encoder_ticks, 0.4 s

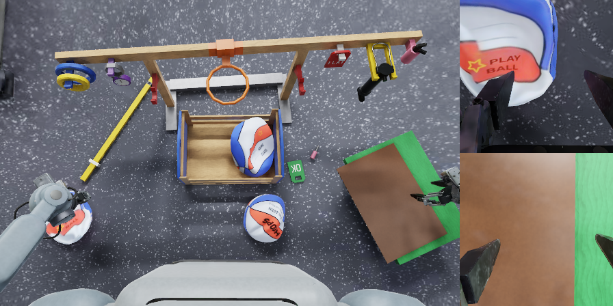R joints -89 26 47 64 16 -19 -65, 280 -633 190, 25 26 -93, 46 -88 -12, 90. L joints 95 -24 -25 -100 -115 25 -55, 233 525 130, 4 24 -97, 62 -77 -16, 66. Camera 155 -8 1213, 24 1 -97, 0 -100 -1
1034,2339,2579,2775,2232,1829,1310,90,3133,1777,1765,910,734,2328,1420,66

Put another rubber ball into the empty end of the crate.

1034,2339,2579,2775,2232,1829,1310,90,3100,1773,1808,940,748,2323,1440,65
